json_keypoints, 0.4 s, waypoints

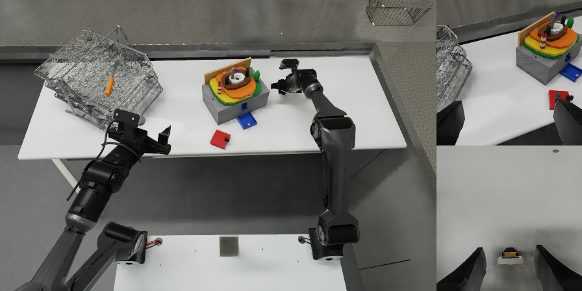R 602 -263 37, 52 2 -85, 4 -100 0, 43. L 252 206 293, 84 -27 -46, -32 -95 -3, 83. Camera -141 47 895, 49 -2 -87, -3 -100 1
{"right": {"points": [539.0, -266.1, 139.0, 600.4, -231.7, 36.8, 603.0, -294.8, 36.7]}, "left": {"points": [150.4, 238.2, 348.3, 235.1, 156.7, 291.4, 268.2, 254.5, 294.3]}}

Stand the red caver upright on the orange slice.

{"right": {"points": [540.0, -265.9, 140.6, 602.6, -248.4, 38.8, 603.8, -277.0, 38.6]}, "left": {"points": [150.3, 238.2, 348.2, 235.1, 156.6, 291.4, 268.2, 254.7, 294.4]}}
